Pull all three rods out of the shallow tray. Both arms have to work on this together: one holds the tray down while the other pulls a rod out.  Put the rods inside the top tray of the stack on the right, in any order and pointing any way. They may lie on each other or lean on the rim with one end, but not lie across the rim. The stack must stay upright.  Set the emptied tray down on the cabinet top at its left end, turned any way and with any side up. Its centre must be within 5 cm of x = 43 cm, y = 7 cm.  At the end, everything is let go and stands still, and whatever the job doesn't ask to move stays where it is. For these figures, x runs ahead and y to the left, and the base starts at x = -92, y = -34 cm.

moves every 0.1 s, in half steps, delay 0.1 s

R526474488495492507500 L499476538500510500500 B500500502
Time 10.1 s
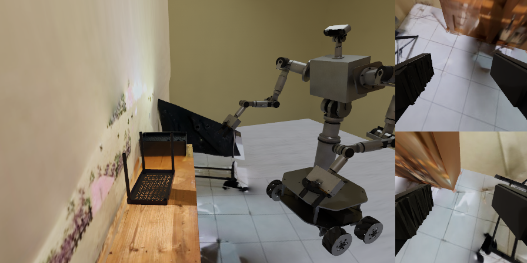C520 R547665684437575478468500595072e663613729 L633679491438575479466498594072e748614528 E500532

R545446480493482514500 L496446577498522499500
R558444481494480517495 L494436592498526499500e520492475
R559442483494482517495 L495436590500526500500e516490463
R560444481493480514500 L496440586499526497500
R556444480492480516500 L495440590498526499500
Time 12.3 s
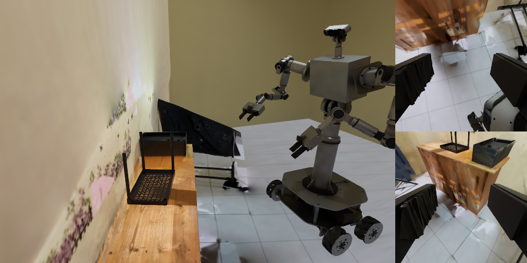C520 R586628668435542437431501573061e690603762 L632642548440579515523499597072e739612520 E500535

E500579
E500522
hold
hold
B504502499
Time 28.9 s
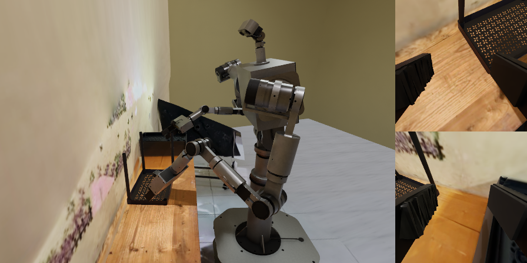C520 R449628584418542461457501590061e577603640 L456642456448579533552499585072e548612395 E500557

B516510496
B516510495
B512508496
B508505498
hold
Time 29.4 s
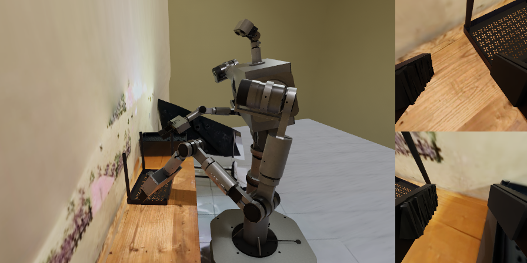C520 R445628582418542462458501591061e574603637 L450642454448579533553499585072e542612393 E500557

hold
hold
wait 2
L500504516e496500506
L495512554502506500500e480500516
L490524602506512498500e457500529
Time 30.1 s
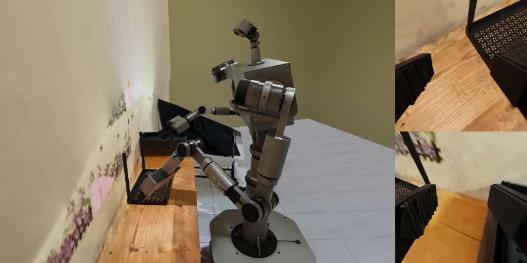C520 R445628582418542462458501591061e573603637 L449643456448579533553500585072e539612393 E500557

L489532640508516498500e441498543
L493536658506518498500e429492553
L497540662502518500500e423486559
L495538656500518502500e421480562
L495536638498518504500e425474563
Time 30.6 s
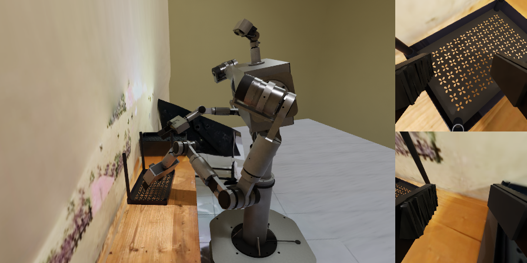C520 R444628582418542462458501591061e573603637 L447654498455577545566494575072e522609407 E500557

L488530610496514508500e435472557
L484526586496510508500e447472551
L485518556496506506500e461476539
L487508532e476484524
L494500512e492494510
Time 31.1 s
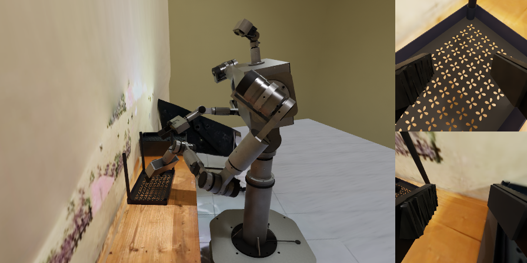C520 R445628582418542462458501591061e573603637 L444660517455577546572500570072e509604418 E500557

hold
hold
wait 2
R514504478502496502500e508498498
R553514423500482504500e522492498
R598524368498470504500e536484501
